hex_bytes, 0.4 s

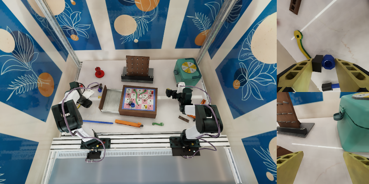R 270 883 532, -21 42 88, 98 13 17, 93. L -414 927 438, -6 97 21, 85 16 -51, 49. Camera 973, -1 87 50, 100 1 0

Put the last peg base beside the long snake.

8008008008008008000007E581788E800800800EE2
